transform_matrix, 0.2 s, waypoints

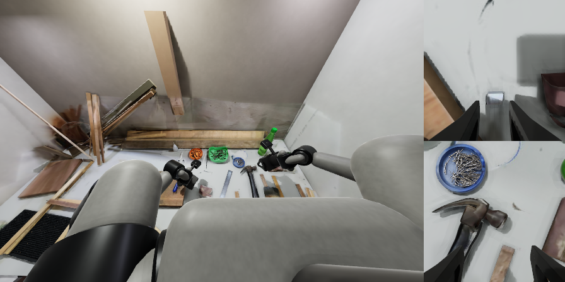R 432 -220 125, 46 21 -86, 43 -90 0, 56. L 362 176 34, 23 -13 -96, -51 -86 0, 25. Base. Camera 63 61 677, 70 0 -72, 0 -100 0
right matrix: 0.781 0.426 0.458 0.432 0.368 -0.905 0.215 -0.220 0.506 0.001 -0.863 0.125; gripper: 0.056
left matrix: 0.828 -0.513 0.228 0.362 -0.495 -0.859 -0.134 0.176 0.264 -0.002 -0.964 0.034; gripper: 0.025
base: 0.000 0.000 0.000

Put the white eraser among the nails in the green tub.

right gripper: 0.057
left matrix: 0.830 -0.512 0.222 0.364 -0.496 -0.859 -0.128 0.176 0.256 -0.004 -0.967 0.031; gripper: 0.026
